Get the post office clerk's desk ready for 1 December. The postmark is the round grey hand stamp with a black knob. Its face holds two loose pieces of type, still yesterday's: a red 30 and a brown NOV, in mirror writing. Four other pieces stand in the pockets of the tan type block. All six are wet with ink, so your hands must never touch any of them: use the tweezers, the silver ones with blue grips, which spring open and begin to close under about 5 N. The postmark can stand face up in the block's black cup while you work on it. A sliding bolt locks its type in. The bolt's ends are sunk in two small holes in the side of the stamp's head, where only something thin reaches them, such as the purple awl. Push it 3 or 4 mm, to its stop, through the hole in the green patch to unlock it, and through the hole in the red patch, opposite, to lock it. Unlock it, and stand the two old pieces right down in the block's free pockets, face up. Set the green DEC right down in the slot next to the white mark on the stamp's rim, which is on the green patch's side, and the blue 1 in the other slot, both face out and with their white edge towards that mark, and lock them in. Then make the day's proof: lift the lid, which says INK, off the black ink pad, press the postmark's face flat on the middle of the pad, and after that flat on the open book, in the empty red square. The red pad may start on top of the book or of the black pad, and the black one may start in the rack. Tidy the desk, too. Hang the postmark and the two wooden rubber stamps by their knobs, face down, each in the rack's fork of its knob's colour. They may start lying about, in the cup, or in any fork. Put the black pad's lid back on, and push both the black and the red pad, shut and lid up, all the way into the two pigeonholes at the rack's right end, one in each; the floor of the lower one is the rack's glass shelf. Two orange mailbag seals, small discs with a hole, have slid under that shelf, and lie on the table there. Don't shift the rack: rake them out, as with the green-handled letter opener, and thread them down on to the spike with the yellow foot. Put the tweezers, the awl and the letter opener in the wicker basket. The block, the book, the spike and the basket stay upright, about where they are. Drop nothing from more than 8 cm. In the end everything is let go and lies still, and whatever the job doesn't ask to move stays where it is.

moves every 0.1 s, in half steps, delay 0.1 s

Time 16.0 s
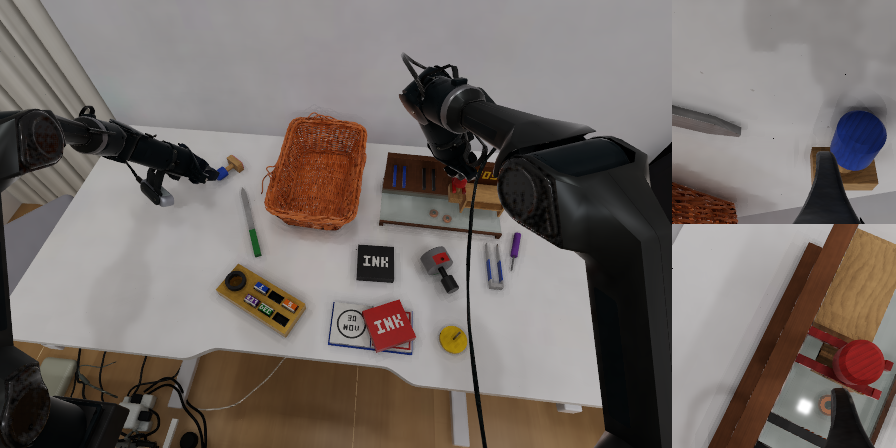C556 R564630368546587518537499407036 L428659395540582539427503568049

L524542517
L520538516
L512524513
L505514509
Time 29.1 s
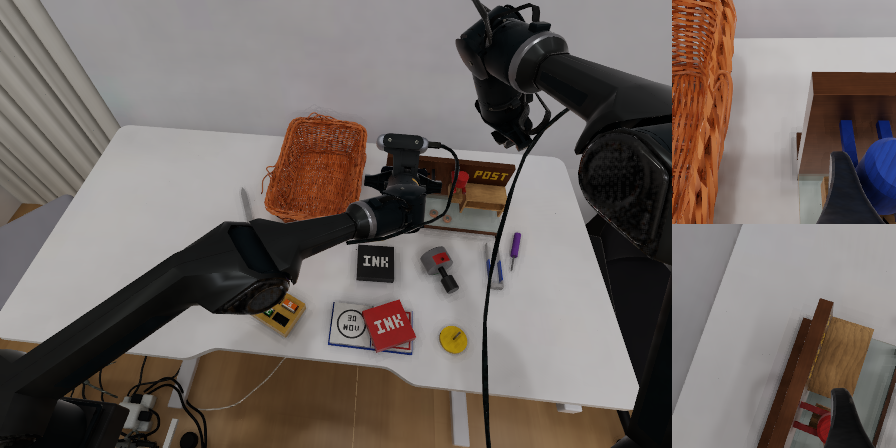C556 R578606365546585525530511405042 L538641375510556582599500489037

R480464450504434504506 L497472456
R472464437506414503500 L495460440
R467496423506402501500 L497460442
R464524418508398497500 L499466454
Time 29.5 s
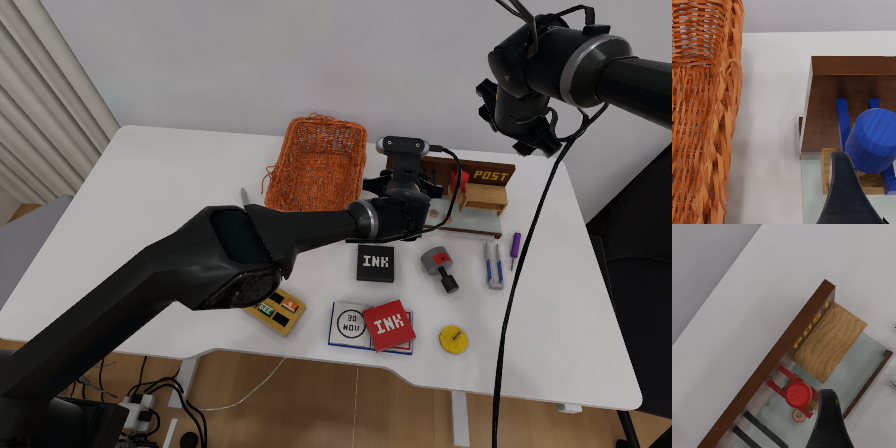C556 R575601357533586540561513422047 L537637368510556582599500488037

R463572412504404496500 L499482474
R465602409501408492500 L495494491
R467624411499418492500 L494500499
R468630415501424492500 L494502501
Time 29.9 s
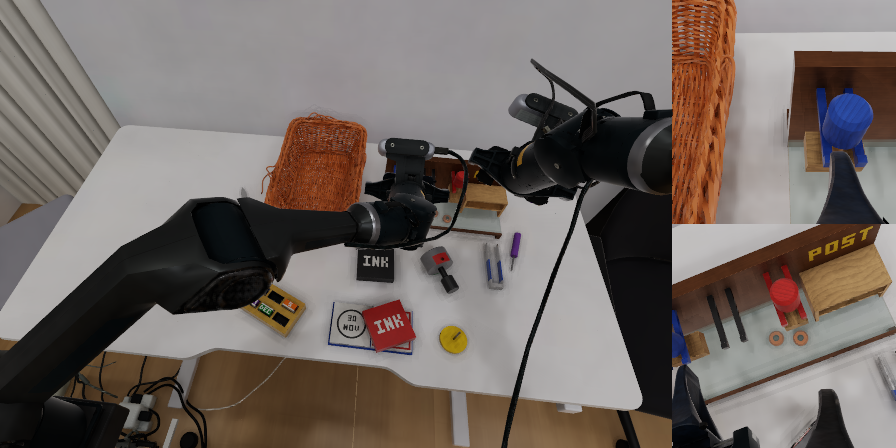C556 R570614342510586550593510465047 L538633364511556582599499487037

R467632421501430492500 L496502500
R465638424499434492500
R467638425501436490500
R469636427503442490500
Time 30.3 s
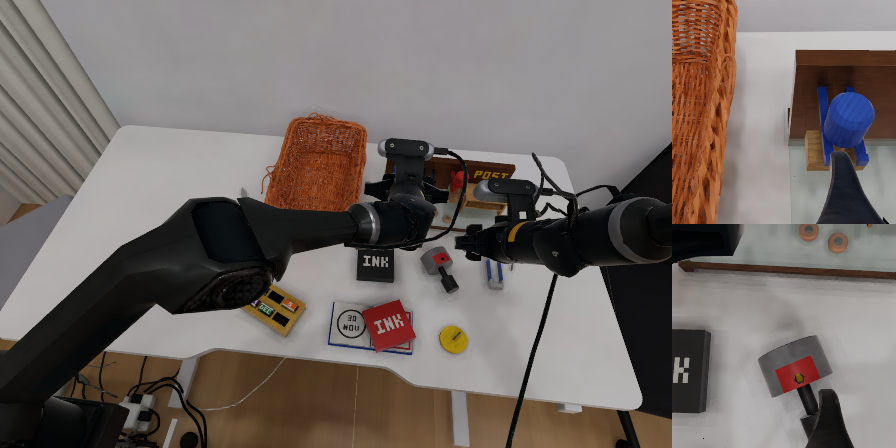C556 R565637327493587548600505507047 L538633364511556582599499487037

R477604442505456491500
R485572457505468491500
R493534479505486495500
R499514490504496498500
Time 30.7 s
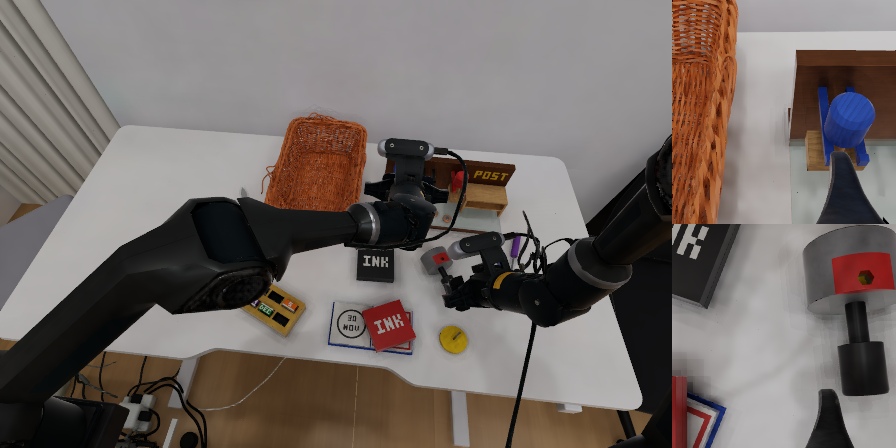C556 R560655318484588546594500534047 L538633364511556582599499488037

R502504496
R501502492
R501502492
R501502492
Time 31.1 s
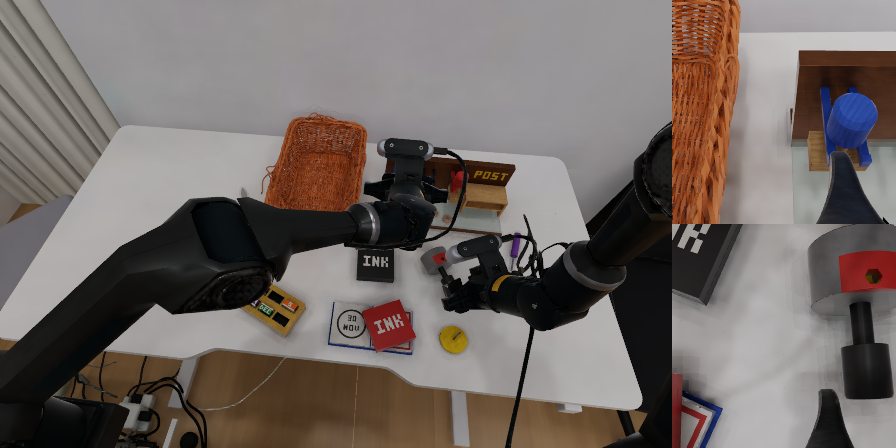C556 R560655318484587547594499535047 L537633364511556582599499488037

R499502494
R500500496
hold
hold
